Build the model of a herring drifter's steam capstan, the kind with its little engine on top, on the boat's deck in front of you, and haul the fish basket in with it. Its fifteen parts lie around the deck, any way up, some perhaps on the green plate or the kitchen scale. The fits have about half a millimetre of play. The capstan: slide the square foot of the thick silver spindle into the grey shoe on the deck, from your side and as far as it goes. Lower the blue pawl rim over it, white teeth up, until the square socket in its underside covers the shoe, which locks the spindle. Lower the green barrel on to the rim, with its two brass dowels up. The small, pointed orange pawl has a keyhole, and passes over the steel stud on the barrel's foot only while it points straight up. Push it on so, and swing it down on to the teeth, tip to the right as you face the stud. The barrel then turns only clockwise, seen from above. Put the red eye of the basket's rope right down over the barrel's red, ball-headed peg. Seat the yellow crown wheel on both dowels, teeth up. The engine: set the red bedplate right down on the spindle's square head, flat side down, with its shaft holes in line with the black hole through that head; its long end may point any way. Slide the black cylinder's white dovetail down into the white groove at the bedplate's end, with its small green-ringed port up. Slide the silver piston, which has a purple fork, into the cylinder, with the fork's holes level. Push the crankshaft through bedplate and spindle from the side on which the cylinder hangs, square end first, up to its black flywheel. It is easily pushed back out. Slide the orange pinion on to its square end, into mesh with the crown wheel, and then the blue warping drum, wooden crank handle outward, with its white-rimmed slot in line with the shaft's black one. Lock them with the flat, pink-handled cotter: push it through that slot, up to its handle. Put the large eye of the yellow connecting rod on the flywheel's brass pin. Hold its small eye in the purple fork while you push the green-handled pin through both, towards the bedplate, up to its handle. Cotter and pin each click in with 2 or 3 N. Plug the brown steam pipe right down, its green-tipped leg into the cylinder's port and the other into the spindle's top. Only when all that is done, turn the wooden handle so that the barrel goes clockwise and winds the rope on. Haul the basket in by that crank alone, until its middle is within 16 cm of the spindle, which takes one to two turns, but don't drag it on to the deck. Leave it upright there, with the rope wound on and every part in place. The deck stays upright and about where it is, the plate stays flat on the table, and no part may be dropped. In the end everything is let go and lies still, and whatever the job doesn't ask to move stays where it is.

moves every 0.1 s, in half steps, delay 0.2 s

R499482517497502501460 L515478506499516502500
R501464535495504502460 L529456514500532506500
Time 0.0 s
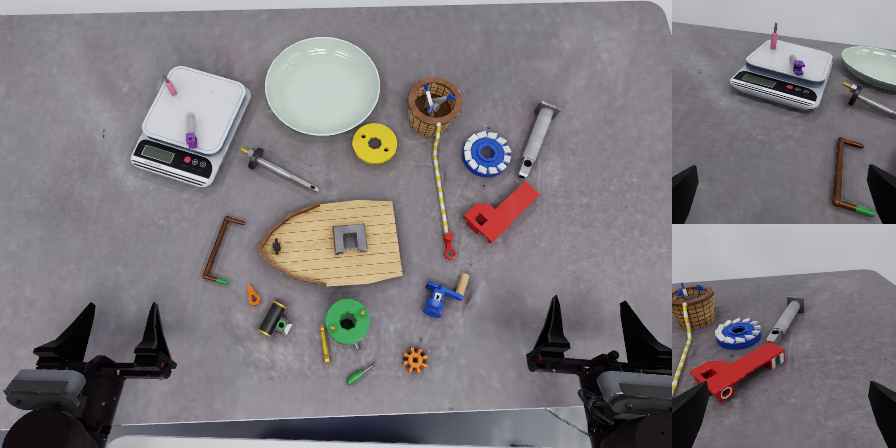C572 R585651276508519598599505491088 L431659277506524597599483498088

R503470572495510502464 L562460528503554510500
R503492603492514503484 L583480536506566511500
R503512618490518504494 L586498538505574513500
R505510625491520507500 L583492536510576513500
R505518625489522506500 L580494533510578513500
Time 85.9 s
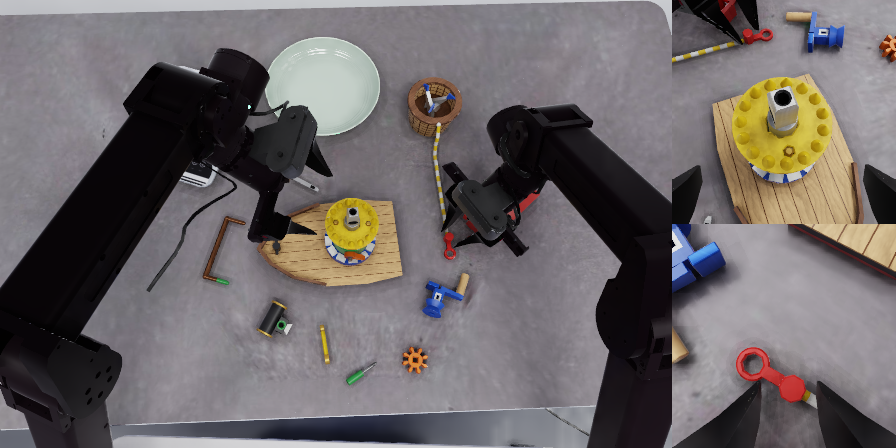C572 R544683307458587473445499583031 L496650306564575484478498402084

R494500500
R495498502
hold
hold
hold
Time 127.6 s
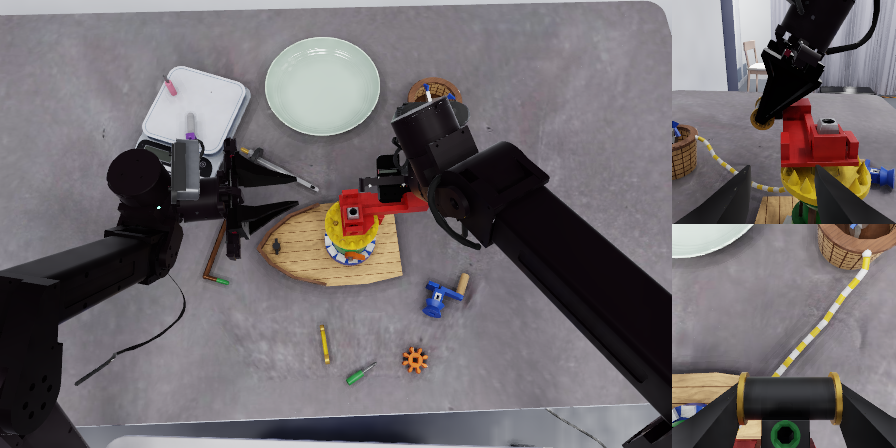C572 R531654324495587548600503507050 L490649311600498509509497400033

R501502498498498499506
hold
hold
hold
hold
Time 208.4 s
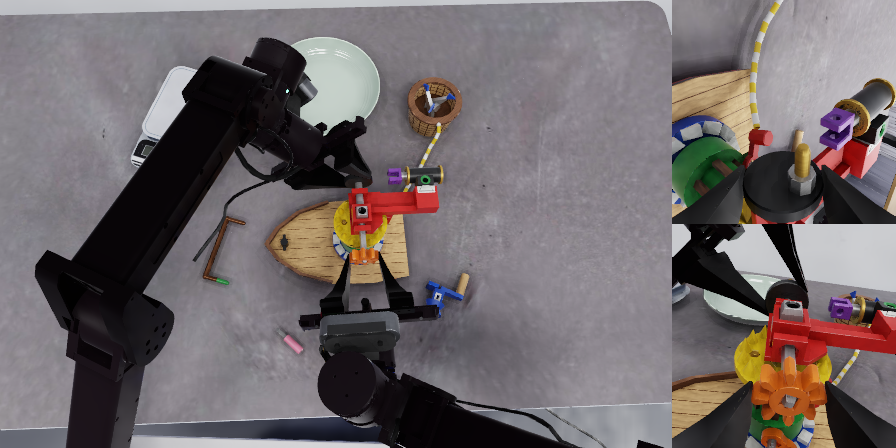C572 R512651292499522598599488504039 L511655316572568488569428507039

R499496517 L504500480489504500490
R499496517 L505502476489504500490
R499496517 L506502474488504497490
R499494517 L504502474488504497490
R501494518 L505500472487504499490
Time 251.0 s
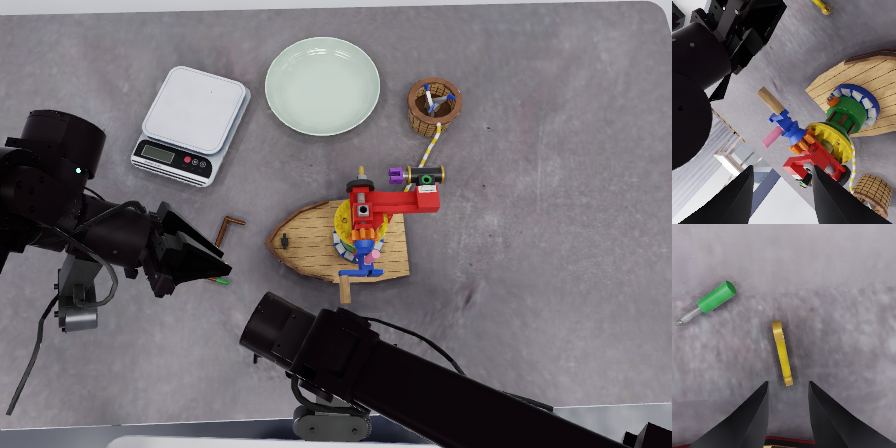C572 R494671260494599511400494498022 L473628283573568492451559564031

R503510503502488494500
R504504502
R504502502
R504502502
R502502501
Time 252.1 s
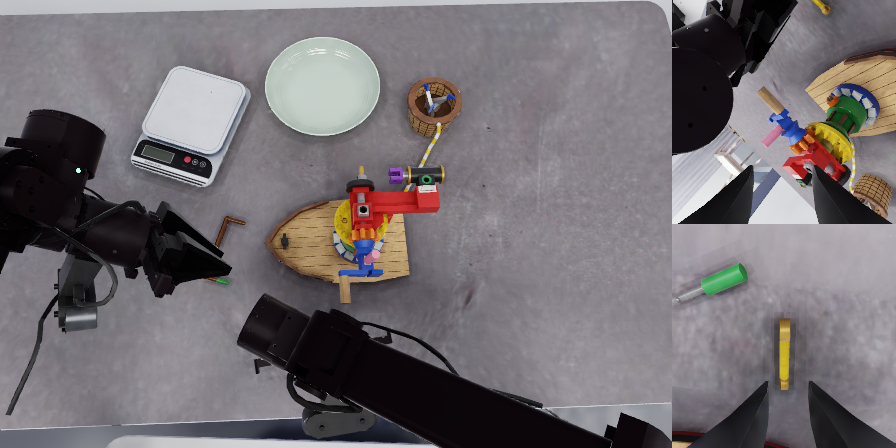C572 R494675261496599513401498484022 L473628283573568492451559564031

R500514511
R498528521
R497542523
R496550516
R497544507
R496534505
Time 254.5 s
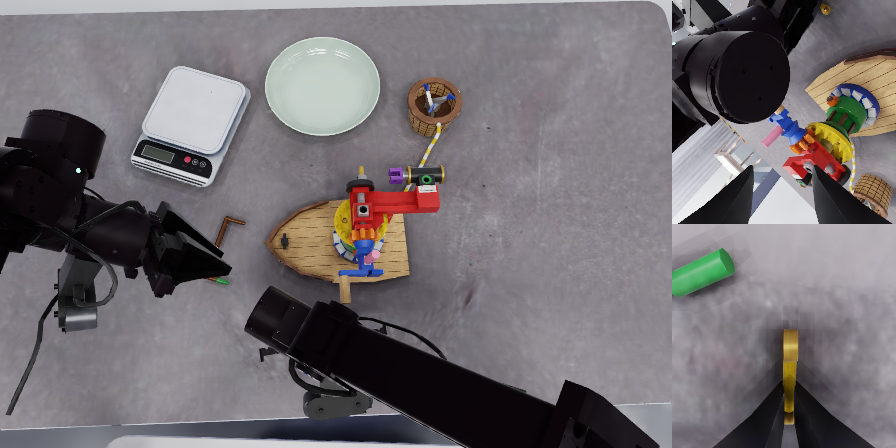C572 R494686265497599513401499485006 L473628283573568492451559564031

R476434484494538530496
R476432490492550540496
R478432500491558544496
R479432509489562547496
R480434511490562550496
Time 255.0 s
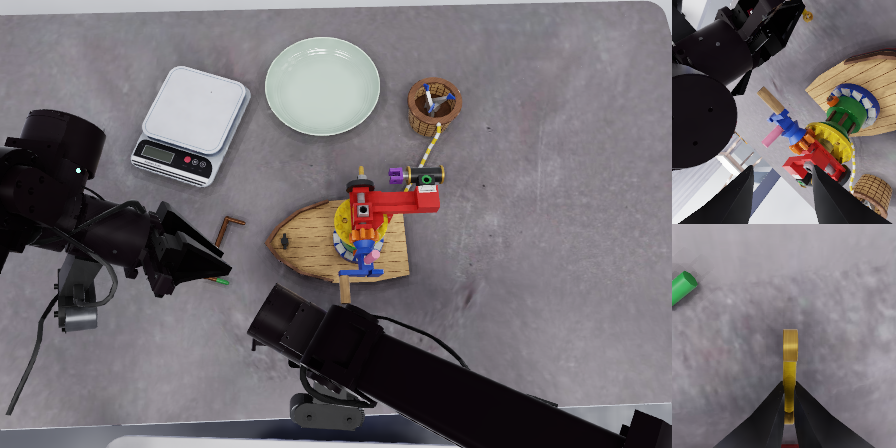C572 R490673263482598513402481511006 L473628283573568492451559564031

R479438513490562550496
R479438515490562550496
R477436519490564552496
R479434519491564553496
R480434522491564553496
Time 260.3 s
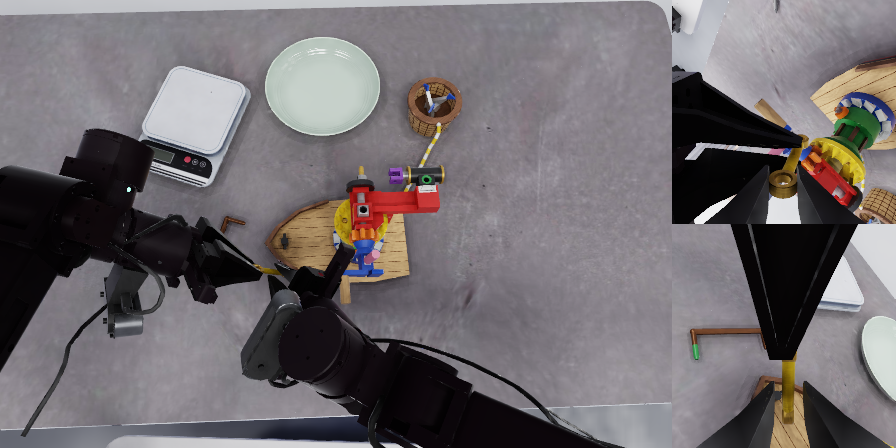C572 R482638285448552568551455573016 L480636282573567491452560564015

hold
hold
hold
hold
R513490484500500500510
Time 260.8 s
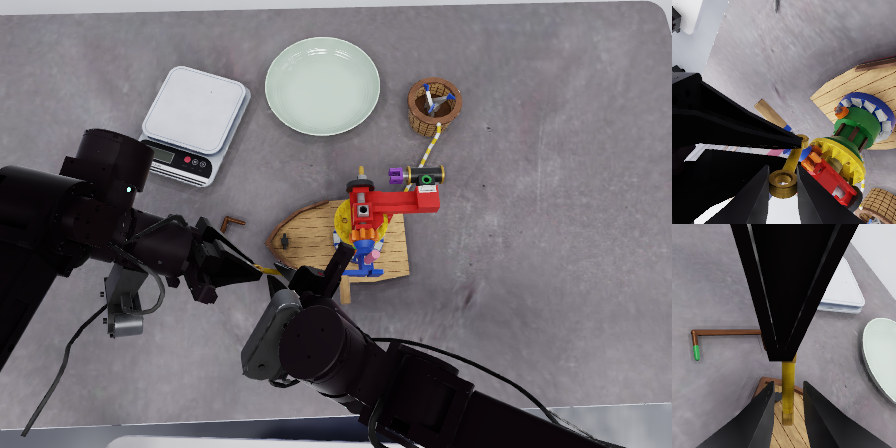C572 R482637285448552567550455574016 L480636282573567491452560564015

R526476468500500500510
R540470449488514504506
R550476441476530505500
R550508441462548508500
R549532444454558511500
R546550452449564514500 L508480512516508498490
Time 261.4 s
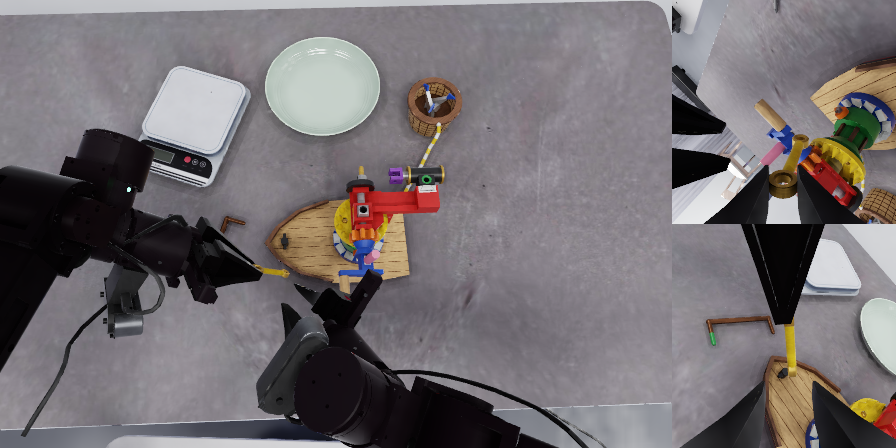C572 R488632277450555567556461573026 L480636282573567491452560564015

R542550457449568514500 L514462525532514496490
R537546463451568514500 L527474544551524493490
R535546462451568514500 L536498560561530493490
R533544462451566514500 L540514566570532492490
R531544461449566514500 L536514565575532492490
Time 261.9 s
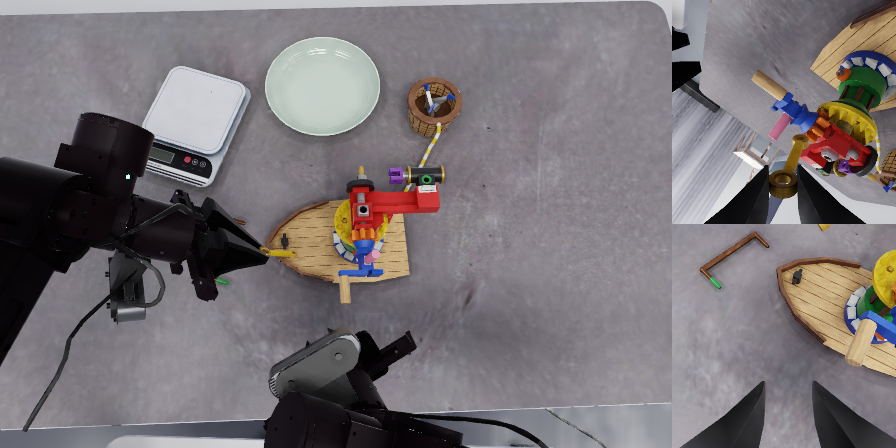C572 R497641266473575560587492548026 L483631286575566496459550576015

R531544461449566514500 L535512562577534493490
R530544463450566512500 L533514561577534493490
R529542462452564513500 L535514558577534491490
R528542464452564513500 L536510556577536491490
R529546462451564510500 L536508554580536490490
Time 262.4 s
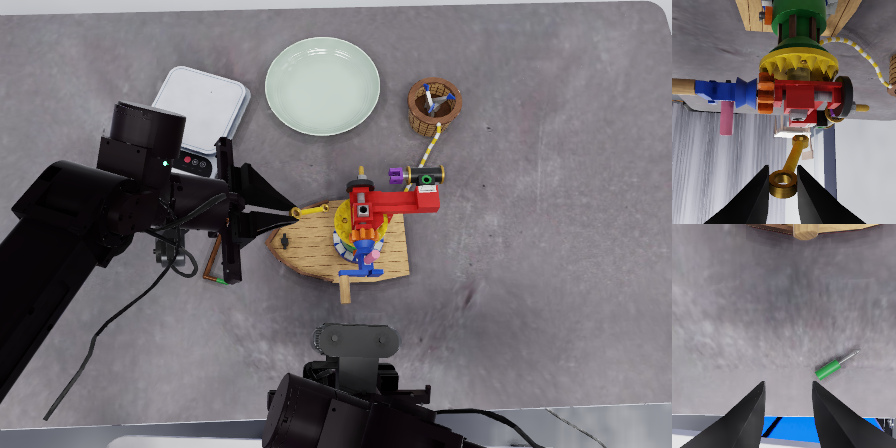C572 R504654256487594532598516493026 L492636301580558512486499599015

R529548460449564509500 L534508553580536490490
R529548460451562510500 L534510553580536490490
R526550463452562511500 L534510553580536490490
R518550471459554511500 L534510553580536490490
R514552477464548509500 L536508554582534490490
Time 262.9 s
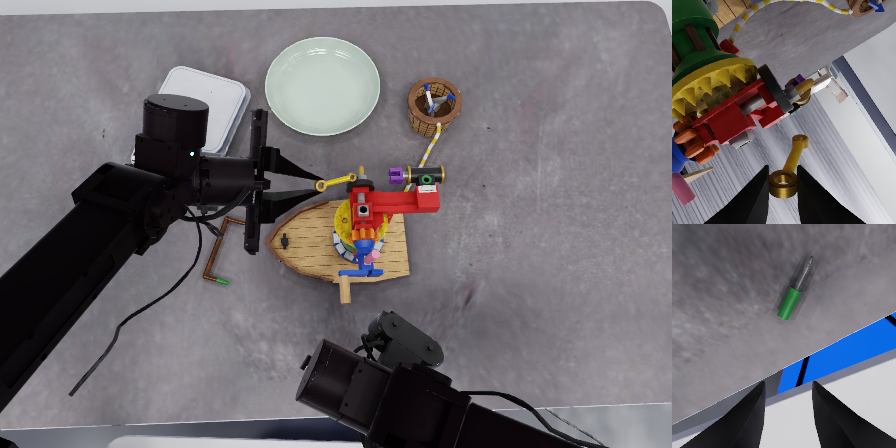C572 R510666245484599500580513441026 L500640311589543517509447584015

R505546498472540506500 L538508555583534488490
R499540513474532505500 L540512555580534490490
R500524511487518501500 L539516546571530490490
R506510500494508498500 L540520540564526492490
R509502495 L530522512553522492490
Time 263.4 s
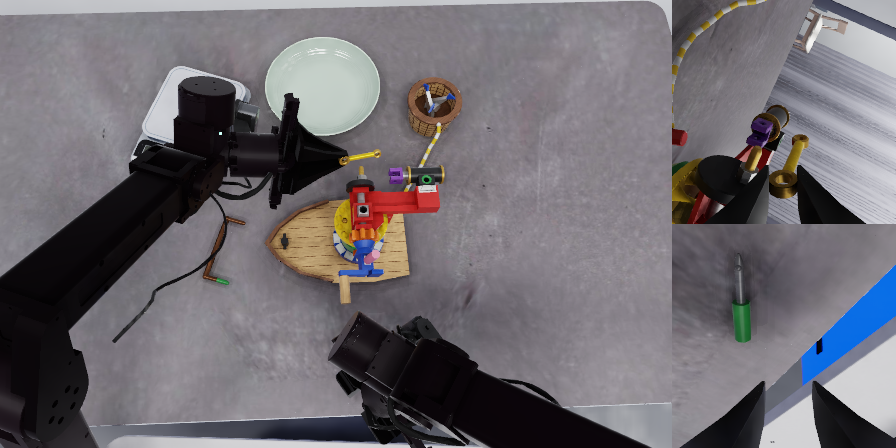C572 R511677243472595483556501417026 L507646323595528513520411540015

R509504495498502495500 L522524488546518493490
R510504496496500494500 L512510486530512495490
R511504494496500494500 L509500495519506497490
R509504495 L504496502512502498490
R505502498 L503496503510502497490
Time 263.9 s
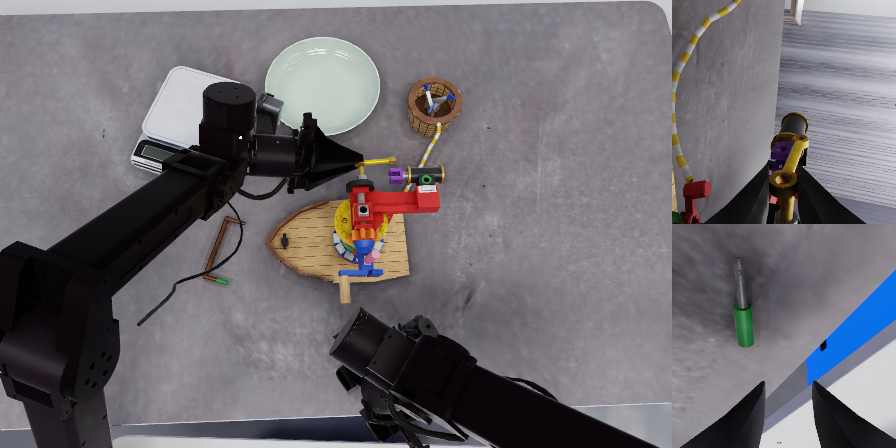C572 R510677243471594482555501416026 L512652323598521507520403512015

L503496503509502499490
L503496503509502499490
L504498502
hold
hold
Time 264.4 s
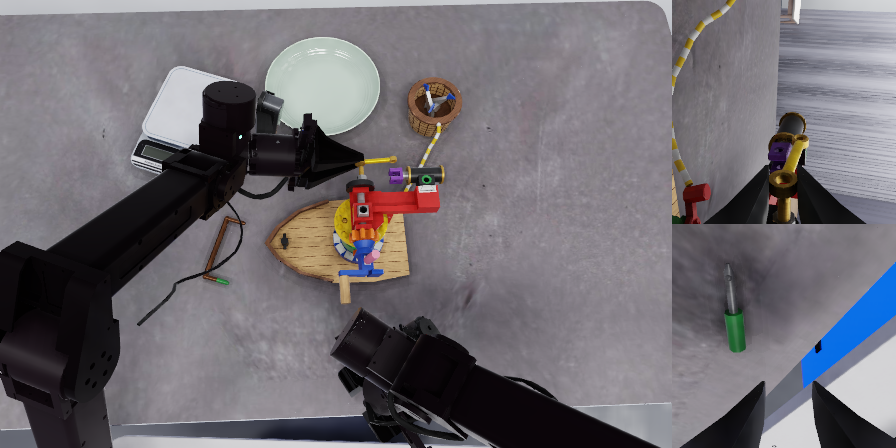C572 R511678243473594481555499416026 L512651323598520507520402508015

hold
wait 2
R496508516
R492518531503500499500
R487528538
R485534537
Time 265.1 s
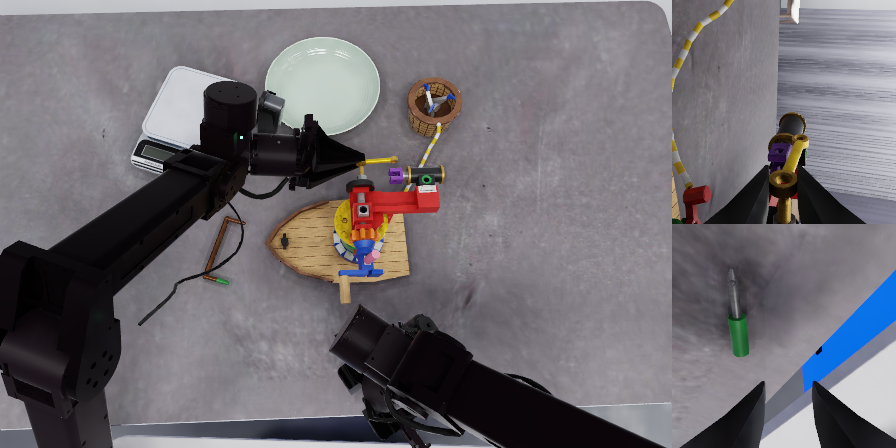C572 R511679244474595481554498416026 L513651323598520507520402507015

R488532525
R490528513
R493516506
R497508503
hold
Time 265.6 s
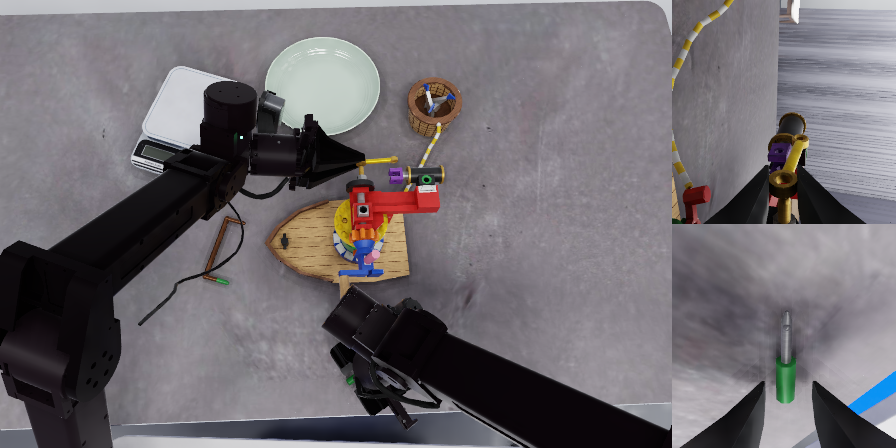C572 R509685250474595482554498416026 L513651323598520507520402507015

hold
hold
R501502498500500500474
R501502498500500500474
R500500500500500500488
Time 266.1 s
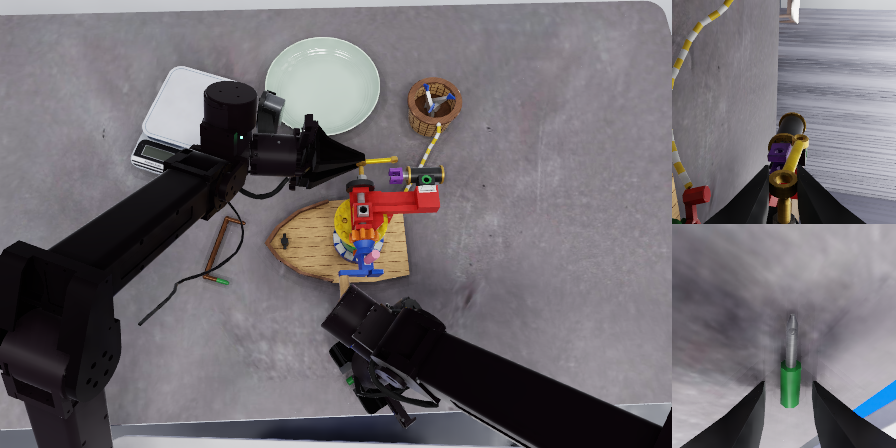C572 R509686250474595482555499416019 L513651323598520507520402507015

R501500498500500500492
R501500498500500500492
R500500500500500500492
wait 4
R495482496500498500492
R489462489502494501492
R474432485508476507492
R464414483514462512492
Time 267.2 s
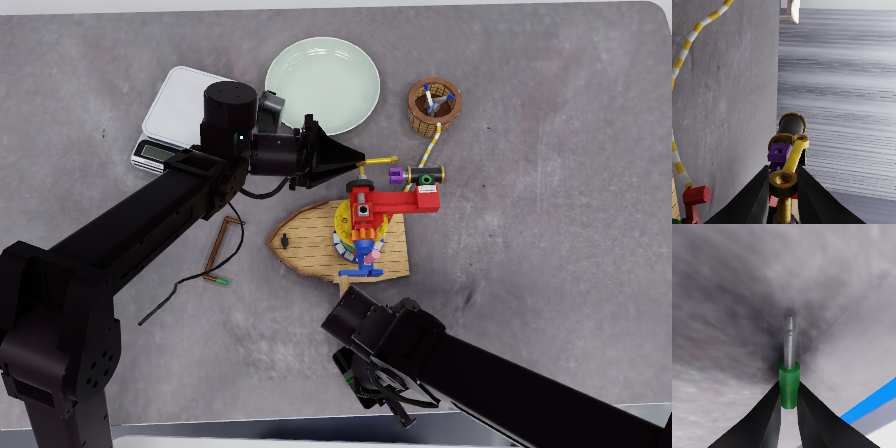C572 R509686250474595482555499416009 L513651323598520507520402507015

R480402492520444515492
R501400498524434516492
R519410517528430516492
R525422528528428516492
R526436541530428517492
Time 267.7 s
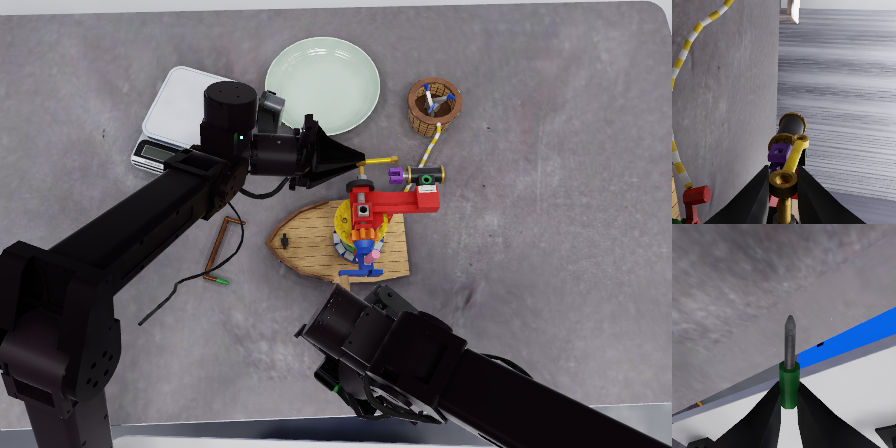C572 R503666249470594484578514439009 L513651323598520507520402507015

R525442545530426517492
R521450550532426517492
R519454553534424516492
R518460555534424516492
R518462557537426515492
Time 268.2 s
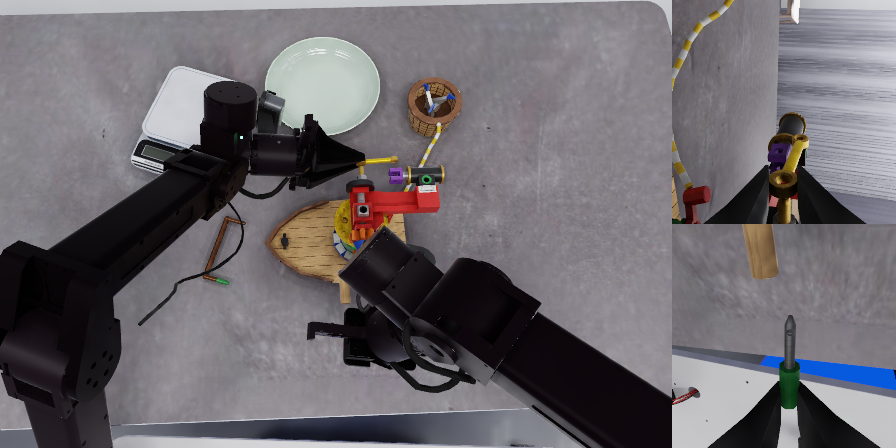C572 R509650263466593489594534498009 L513651323598520507520402507015

R517466559537426515492
R515468563537426515492
R515472563538426513492
R515474563540426514492
R515476563540426514492
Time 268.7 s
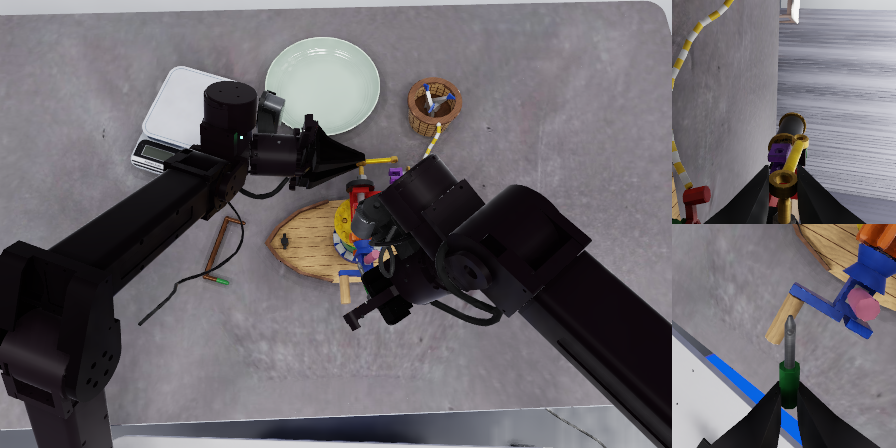C572 R512643277462592494579535551009 L513651323598520507520402507015

R515476564542426513492
R512478565543426511492
R512480565543428511492
R512484565541428510492
R512484565542428509492
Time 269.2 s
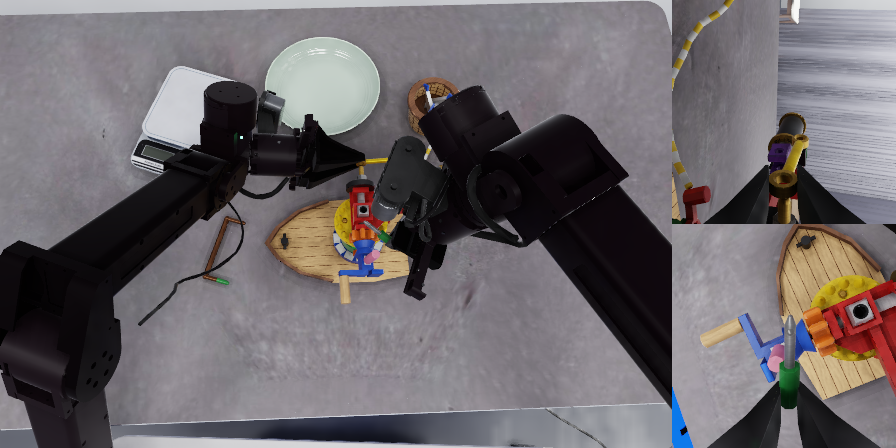C572 R516637295458591501531513594009 L513651323598520507520402507015

R512488565544430509492
R512490565545430507492
R511492569545430506492
R509496568543430505492
R509502568544430503492
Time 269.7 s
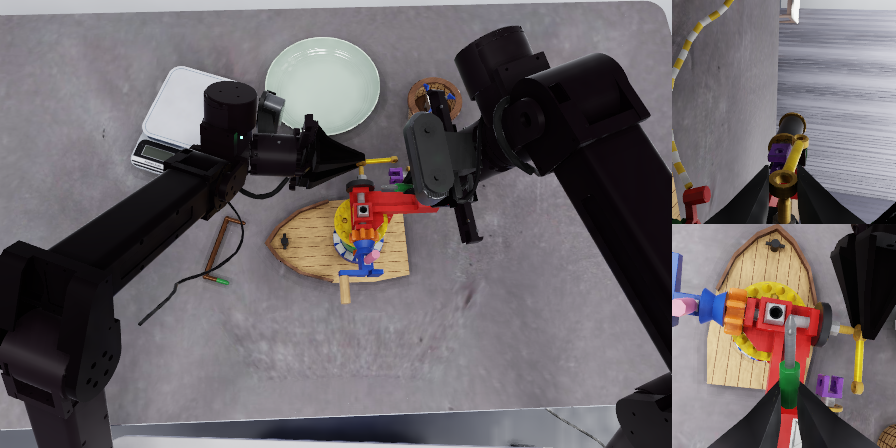C572 R520635310454588507484484597009 L513651323598520507520402507015

R509506568544432503492
R503512571545432501492
R499518571546432499492
R489532565544434499492
R483542558542438498492
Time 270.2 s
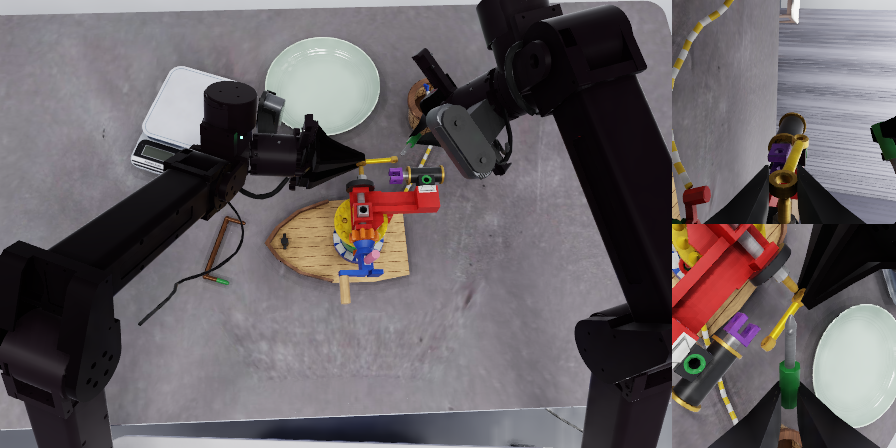C572 R523637328450585514436452560009 L513651323598520507520402507015

R473550541538444498492
R467554528538452498492
R462548508532460500492
R461534499530468501492
R475512498521480502492
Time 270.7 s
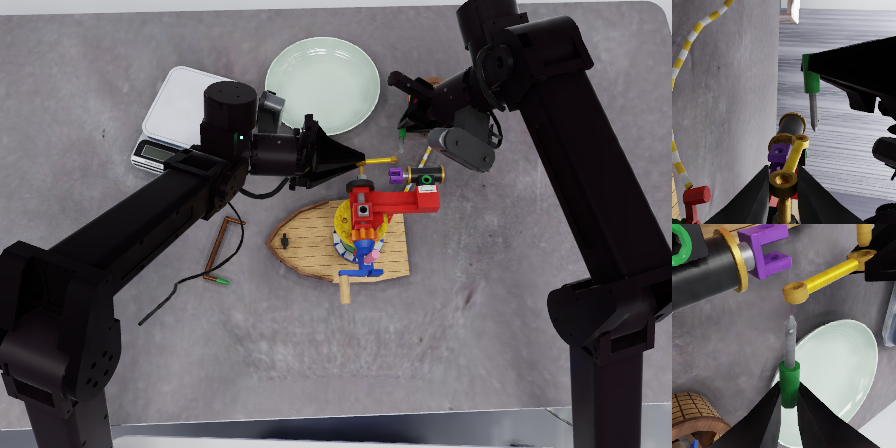C572 R521651336448584516417446514009 L513651323598520507520402507015

R488498504512492503492
R496490505505498504492
R495492502
R495494502
R495494502
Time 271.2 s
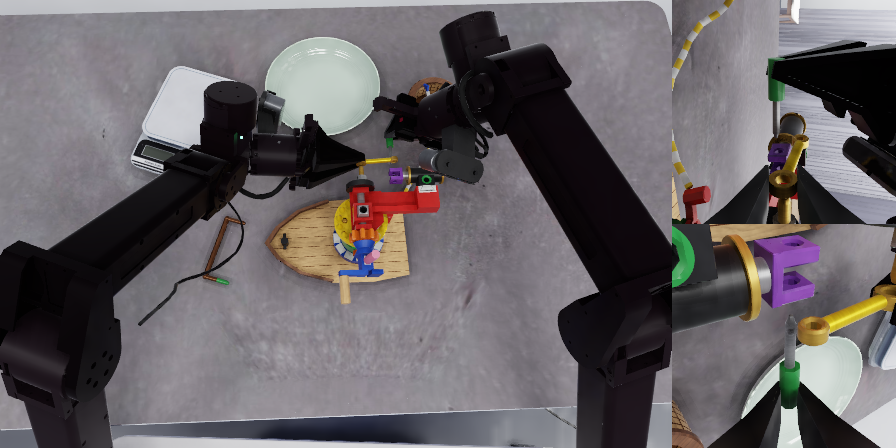C572 R517655335447582519416446499009 L513651323598520507520402507015

R496496500
hold
hold
hold
hold
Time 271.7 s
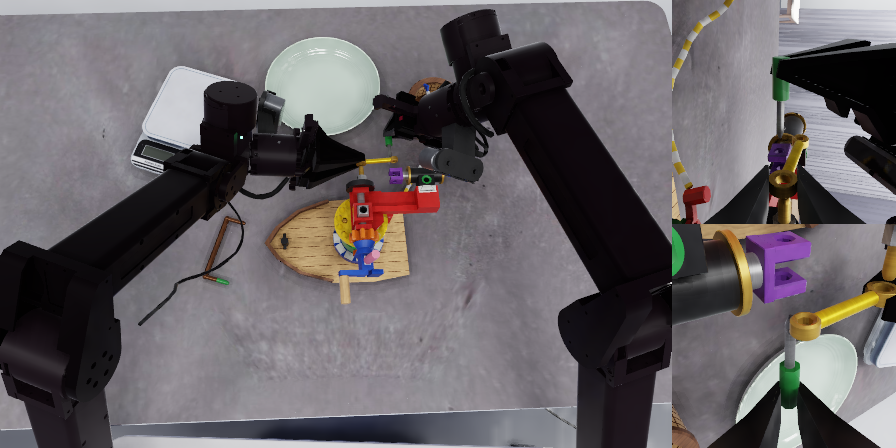C572 R517654335445582519417445498009 L513651323598520507520402507015

hold
L501498498500500504490
L500498496
L501500492
L499496491
L499496491
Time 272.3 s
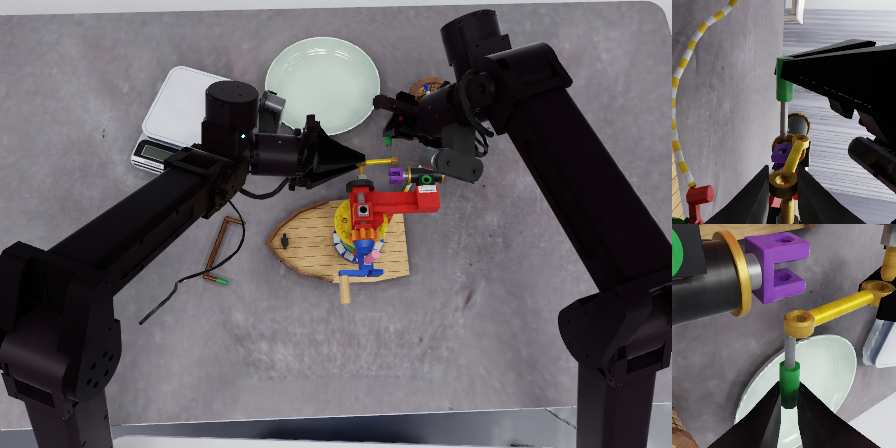C572 R517654335445581519417444498009 L513652323597522507522403507015

L499494491
L499494491
L501494492
L503494493
L503494493
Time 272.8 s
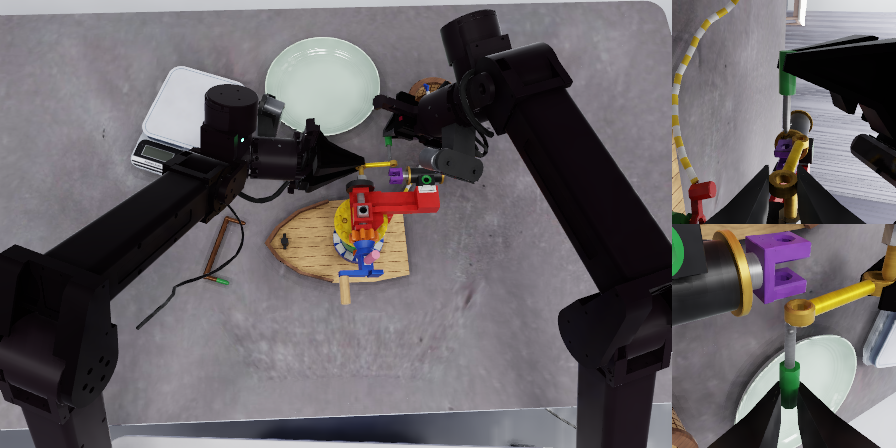C572 R517654335445581519417444498009 L512652322597523508522403507015

L501494492
L501494492
L500496494
L502496494
L502496494
L502498494
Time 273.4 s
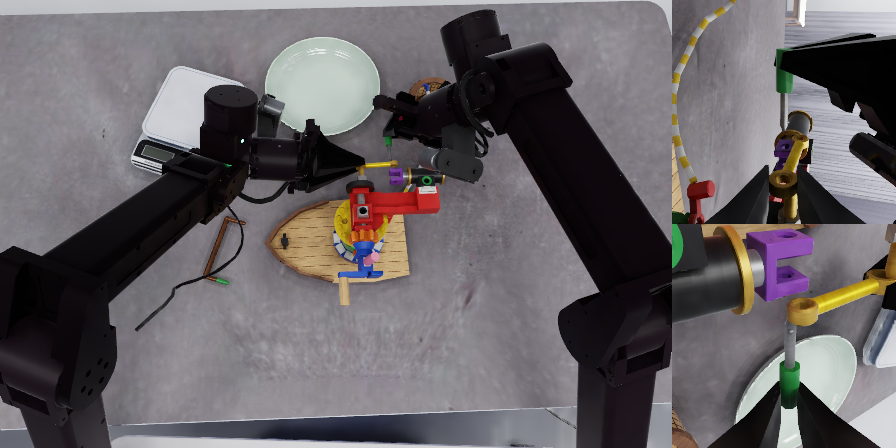C572 R517654335445581519417444498009 L513652322597523508522403506015

L502500496
L502500496
L502500496
L502500496
L502500496
L502498496
hold
L502500496
hold
L501498503
L499496508499504497490
L499498508
L497506514
L494504519505494504490
L493504521505492504490
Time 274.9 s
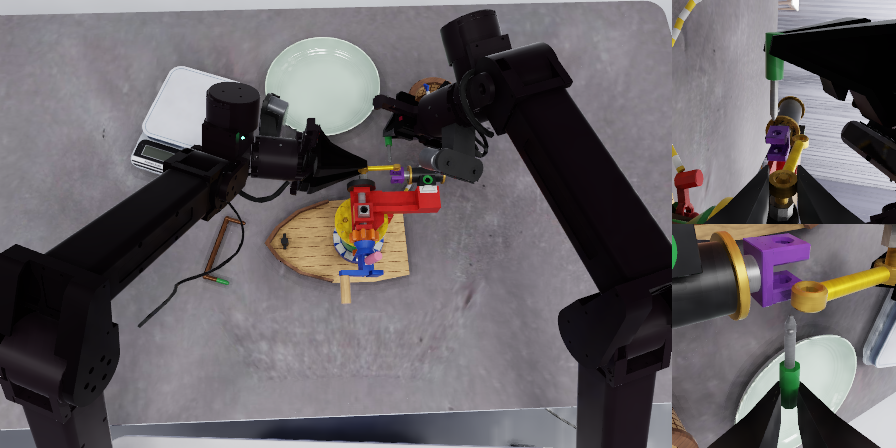C572 R517654335445581519417444498009 L513650320598520502520402508014

L493504521505492504490
L493504521506492502490
L494504519506492502490
L494504515504494502490
L496504509
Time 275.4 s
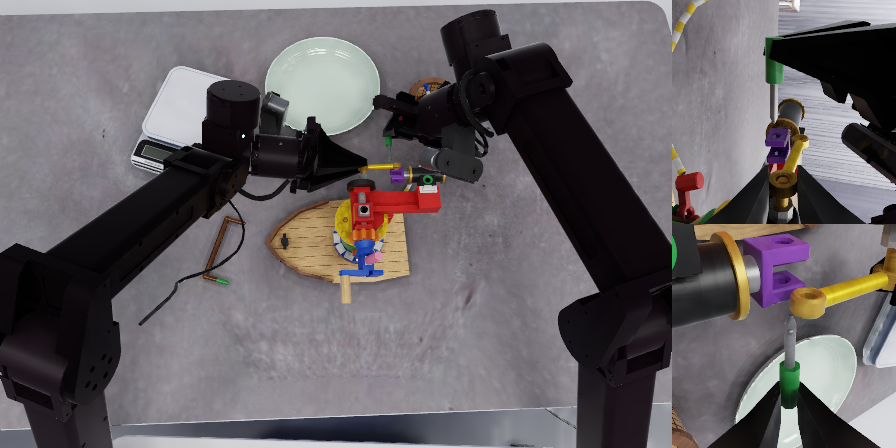C572 R517654335445581519417444498009 L513650321598520503520402507014

L496504505
L499504502
hold
hold
hold
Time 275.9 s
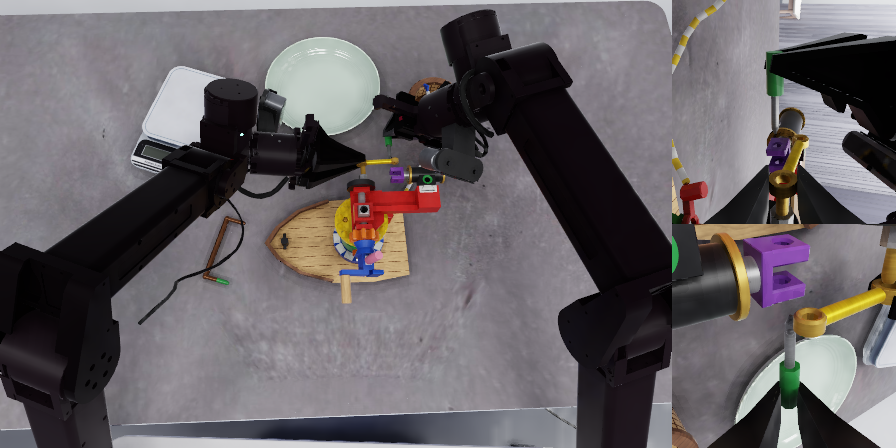C572 R517654335445581519417444498009 L513650323598521505521402506014

hold
L499500497
L500502494499498502490
L501502492
L501496492
L503488493
L503490493
L503490493
L503490493
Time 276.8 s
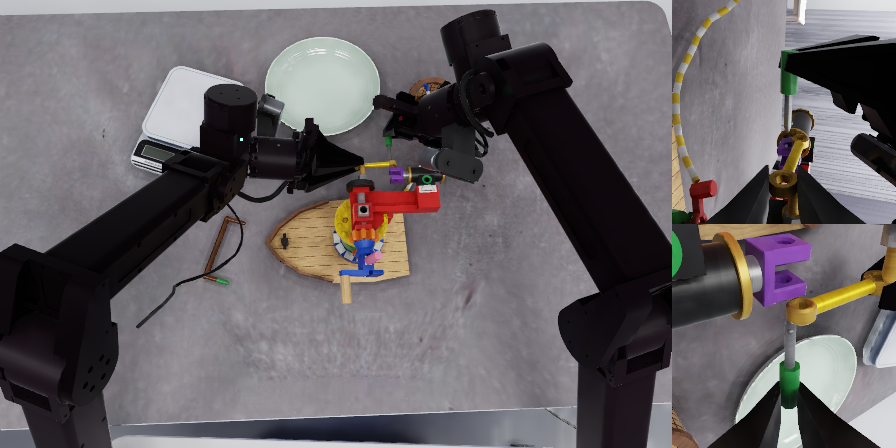C572 R517654335445581519417444498009 L512652322597522507522403507014

L505492493
L505494493
L502496494
L502496494
L502498494
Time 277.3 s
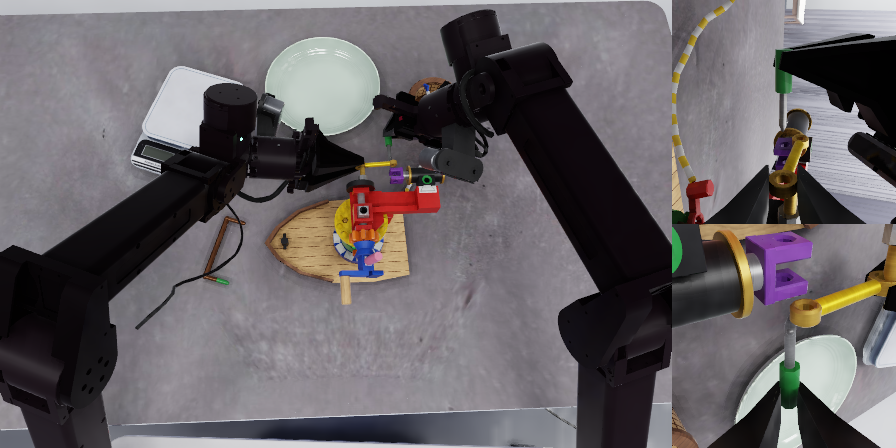C572 R517654335445581519417444498009 L512651322597522507522403507014

L502500496
hold
L496502505
L496502505
L496502505
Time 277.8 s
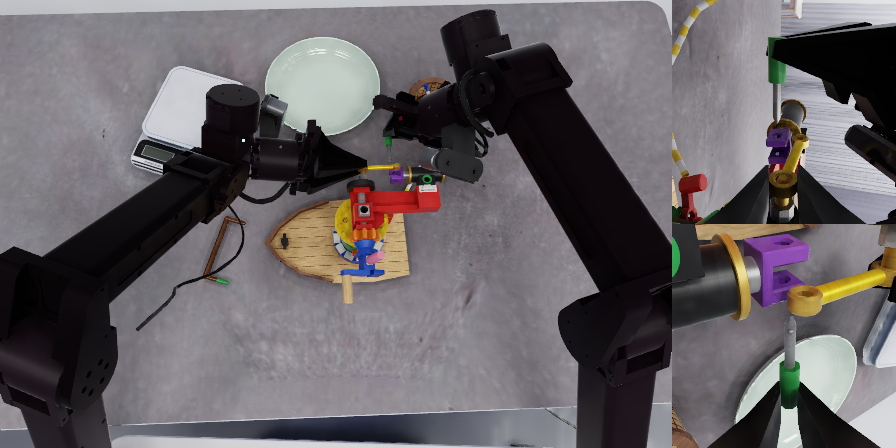C572 R517654335445581519417444498009 L513651321598521505521402506015

L498502506
L498500504
hold
hold
hold
L498500499
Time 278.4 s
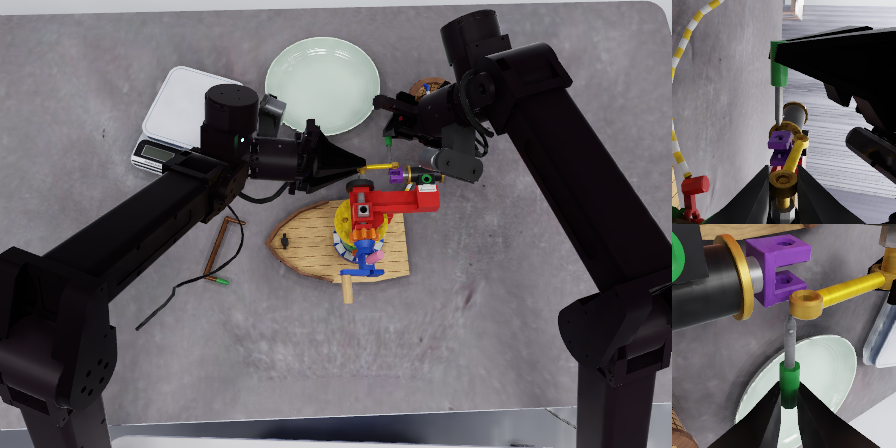C572 R517654335445581519417444498009 L513651321597522506521403507015

L497500497
L497500490
L500500485
L502500490
L504498495
L503498499
hold
